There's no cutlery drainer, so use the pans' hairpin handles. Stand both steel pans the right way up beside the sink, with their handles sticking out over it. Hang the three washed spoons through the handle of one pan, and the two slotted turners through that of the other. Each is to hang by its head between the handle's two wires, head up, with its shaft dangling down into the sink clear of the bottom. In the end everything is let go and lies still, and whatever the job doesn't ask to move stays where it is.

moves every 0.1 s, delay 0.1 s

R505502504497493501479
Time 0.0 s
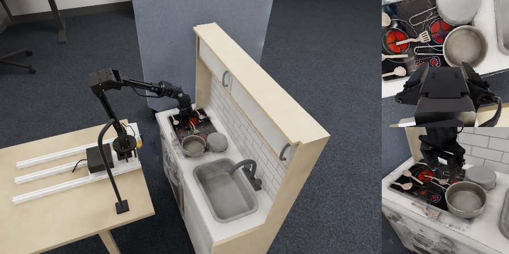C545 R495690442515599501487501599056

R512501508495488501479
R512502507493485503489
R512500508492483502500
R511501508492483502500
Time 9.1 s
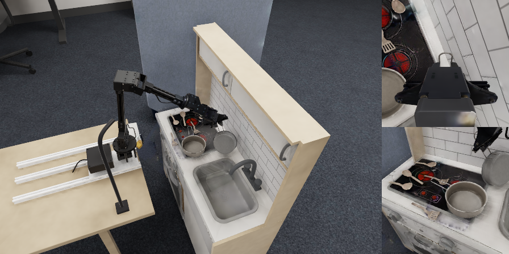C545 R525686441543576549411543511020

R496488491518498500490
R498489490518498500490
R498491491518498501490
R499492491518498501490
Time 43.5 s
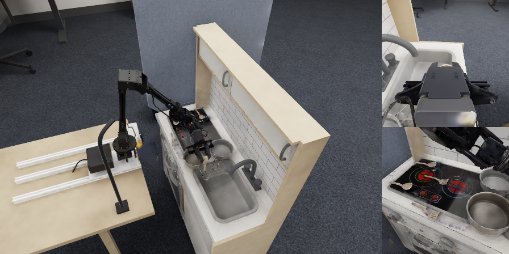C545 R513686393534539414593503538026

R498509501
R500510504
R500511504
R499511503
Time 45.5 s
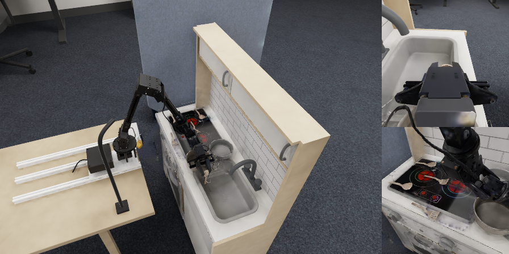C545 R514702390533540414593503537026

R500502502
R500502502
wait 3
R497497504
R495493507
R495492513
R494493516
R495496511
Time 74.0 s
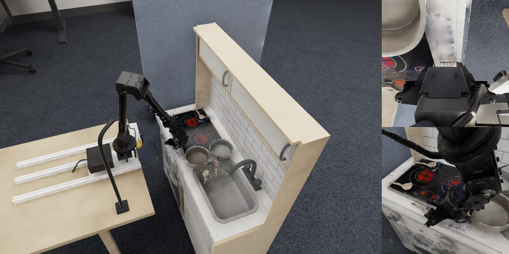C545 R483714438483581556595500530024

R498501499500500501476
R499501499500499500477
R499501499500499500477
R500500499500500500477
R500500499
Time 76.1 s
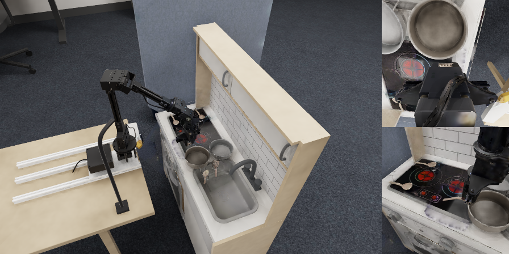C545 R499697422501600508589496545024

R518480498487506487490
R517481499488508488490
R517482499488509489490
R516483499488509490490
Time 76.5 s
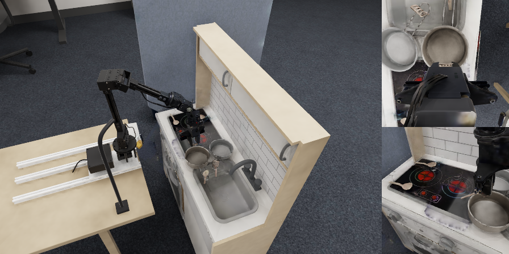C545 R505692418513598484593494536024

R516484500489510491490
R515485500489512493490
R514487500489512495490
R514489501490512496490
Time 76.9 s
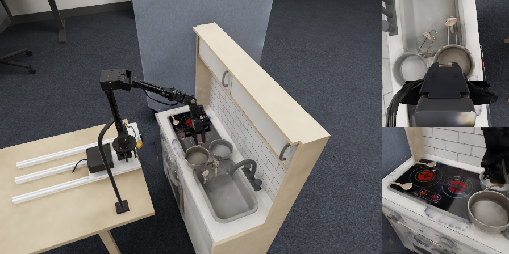C545 R510687414517591463597491522024

R513490502490513496490
R513490501489514497490
R513490502489514497490
R512491502490514498490
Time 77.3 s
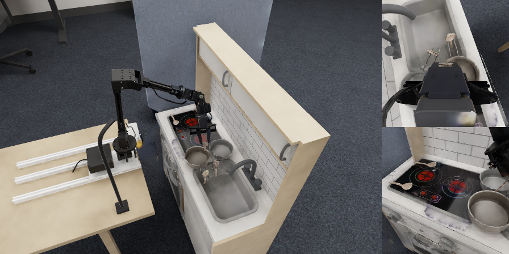C545 R514684411509582443600492504024

R511492502490514499490
R512493502489514499490
R511493503489514500490
R510494503490514500490
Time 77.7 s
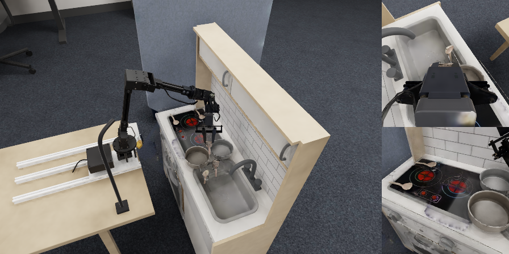C545 R517682409494570429599494485024

R510494503490514500490
R513498503493511500490
R514501502496506499490
R512500501497505498490
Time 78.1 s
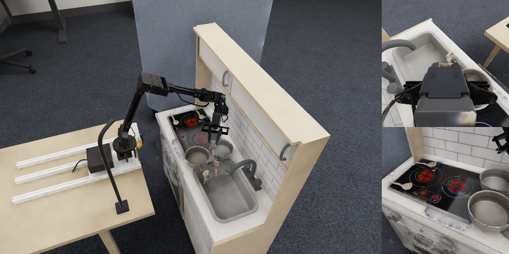C545 R521683409481560422596496473024

R509498502498505498490
R508498502499504497490
R505499503500503497490
R502501503501502497490
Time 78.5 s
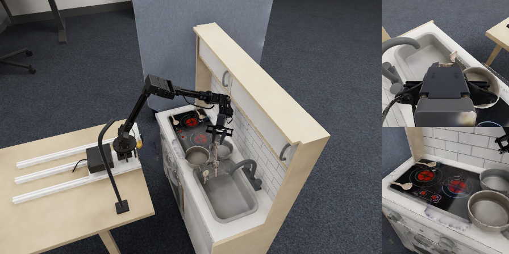C545 R524684409479557421596496471024

R501502503501502496490
R501501503501502497490
R501498503501501497490
R500497503501501497490
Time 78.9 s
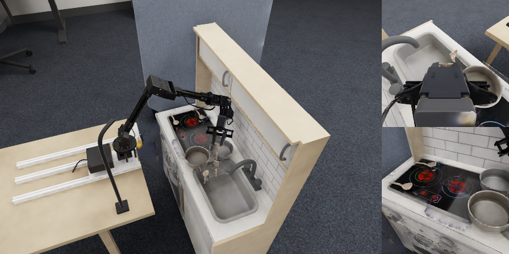C545 R524685409478557421595495470024

R501496503501501497490
R502495504502501496490
R501495504502501496490
R500497503
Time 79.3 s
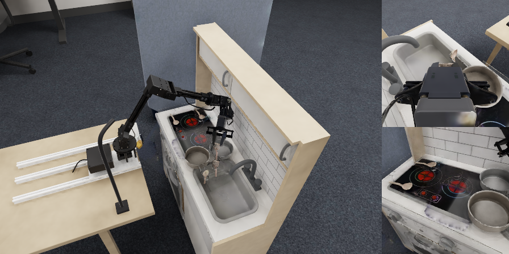C545 R524685409478557421595495470024

R500498502
R501498502
hold
hold
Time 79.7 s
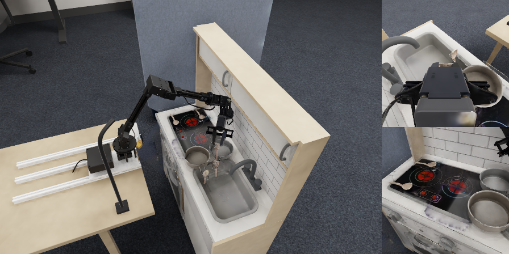C545 R524685409478557421595494469024

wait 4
R501501498
R503503497499499501490
R502505498
R501507498
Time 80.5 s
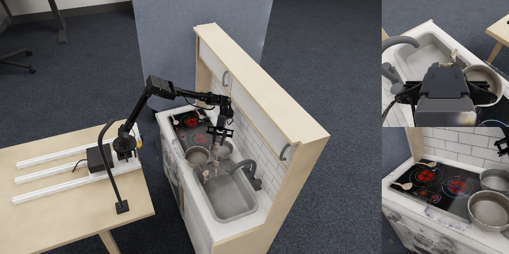C545 R525685409479558421595493470024

R500509499500501501490
R498511499
R499512499
R499512499
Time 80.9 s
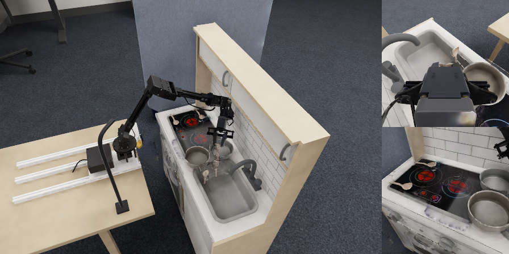C545 R525687409480558421595492469024

R499514498
R499517497
R498520495
R497522493499499503490
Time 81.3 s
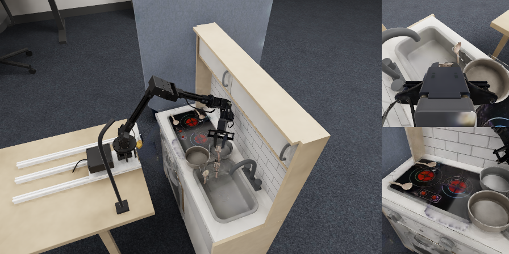C545 R526692409481559421595491470024

R497514494
R498511495
R499512496
R498512495
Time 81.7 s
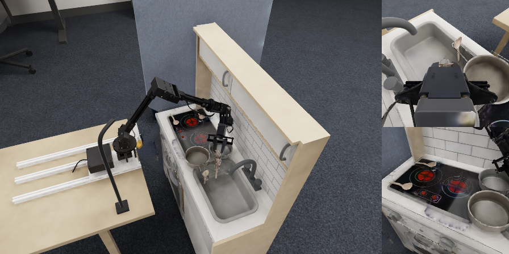C545 R526696408481559422595492470024

R498510495
R500509496
R501509496
R502510497499500500490
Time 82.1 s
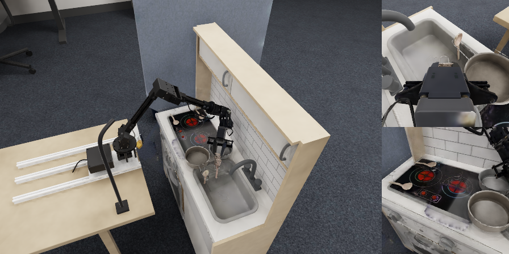C545 R526700408479559422595493470024

R502508497
R500505497
R500503497
R500502497
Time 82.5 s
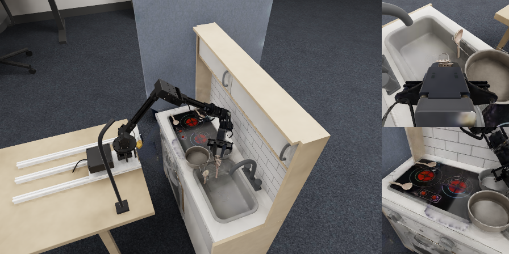C545 R526701407479558421595493470024

R500502497
R500501497
R500501497
hold
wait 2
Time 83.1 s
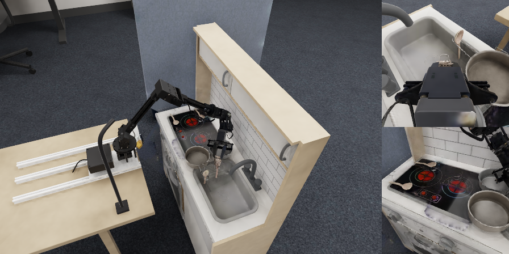C545 R526702407479558421595493470024

hold
R500500500500500500519
R500500500500500500519
R500500500500500500515
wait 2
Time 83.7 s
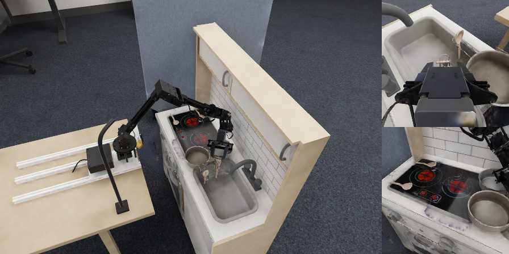C545 R526702407479558421595493470041

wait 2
R497497506506498501500
R495493512512496502500
R492492517516495502500
R489493519518494501500
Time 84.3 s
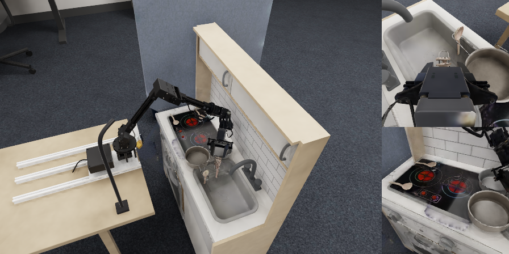C545 R525701410482568429596497472041

R486496521518493502500
R484497522518493503500
R483498523518493503500
R482498524517493502500
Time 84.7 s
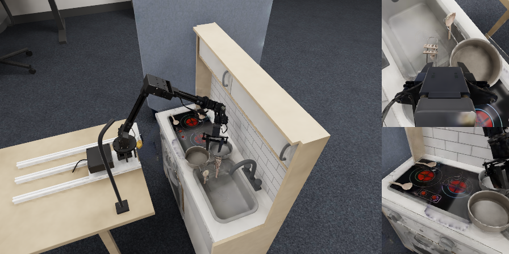C545 R520701416484584448598506480041

R481498526517493502500
R480498527518492503500
R480499527518492502500
R480499527518493502500
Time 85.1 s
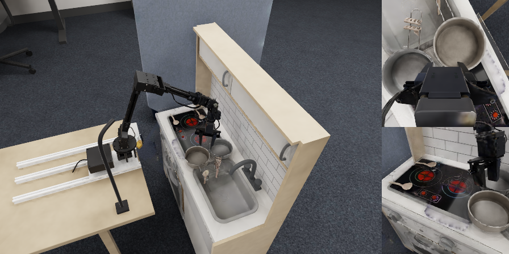C545 R513701426486594469599512490041

R480500527518493502500
R480500527518492502500
R479500527517492502500
R478500527517493502500
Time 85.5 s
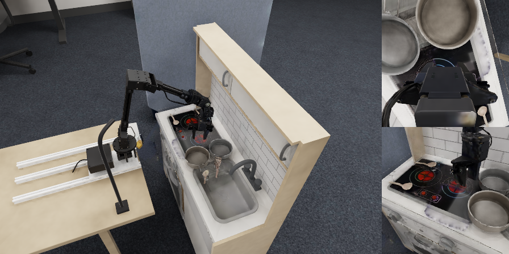C545 R506702436485599493599515502041

R478500527518492502500
R478500527518492502500
R478500526517493502500
R478501527517493502500
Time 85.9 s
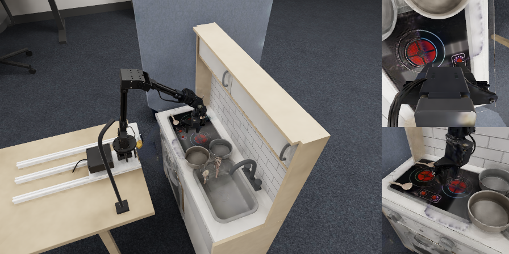C545 R499703447482597517598515515041

R478501527518493502500
R478501526518493502500
R478502524518492502500
R479502523517493501500
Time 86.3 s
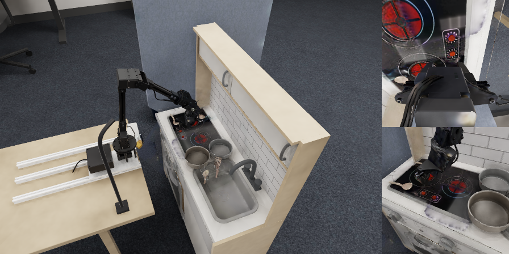C545 R492704458478589541595511528041

R485502515510496501500
R487502513509496502500
R487503515512495501500
R486504514511495502500
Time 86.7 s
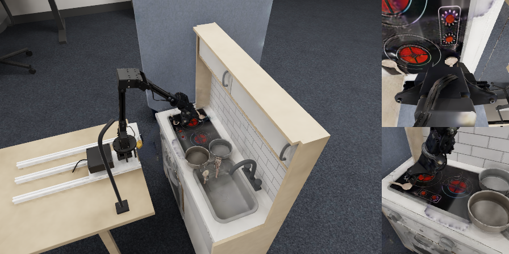C545 R488704464476581554594505534041

R490503508505497502500
R492503506504497501500
R491504507506497501500
R491505508506497502500
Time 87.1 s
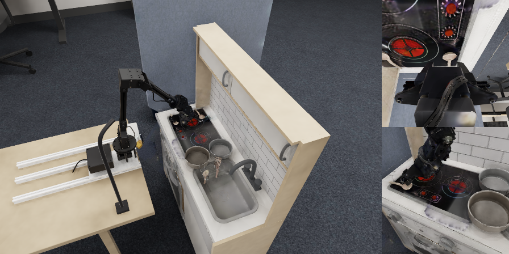C545 R485706467474576559593503537041

R491505507505497502500
R491505507506497501500
R491505507506497501500
R492504505504498502500
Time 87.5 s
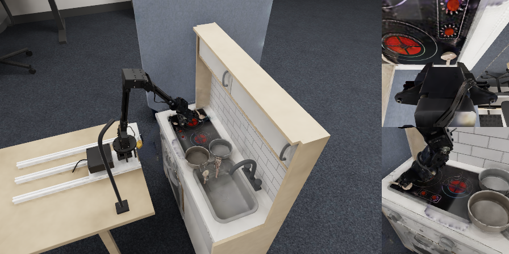C545 R484708469472572564592500540041

R494502504502498502500
R495500503
R496500502
R496500502
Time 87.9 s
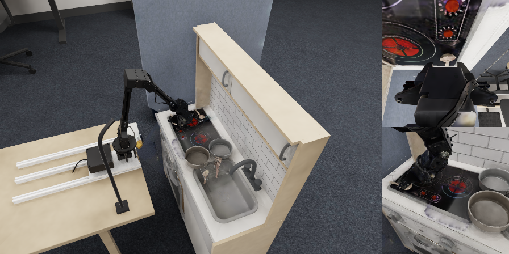C545 R484708469472571565592501540041

R496499503
R497499502
R498500501
hold
